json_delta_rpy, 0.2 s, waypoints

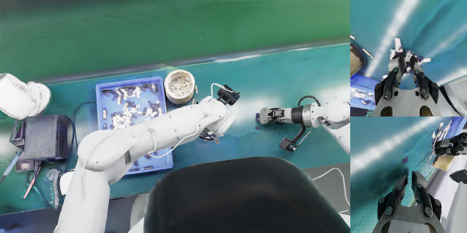R 342 -318 20, 20 74 -64, 17 62 77, 10. L 352 -134 15, 11 -13 -98, -75 -66 0, 10. Camera 184 29 978, 21 -3 -98, -15 -99 0

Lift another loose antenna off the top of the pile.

{"right": {"position": {"x": -3.5, "y": -5.2, "z": 25.5}, "rotation": {"roll": 1.2, "pitch": 5.1, "yaw": -4.1}}, "left": {"position": {"x": -0.3, "y": -1.9, "z": 17.0}, "rotation": {"roll": -2.0, "pitch": -3.4, "yaw": -3.1}, "grip": 0.03}}
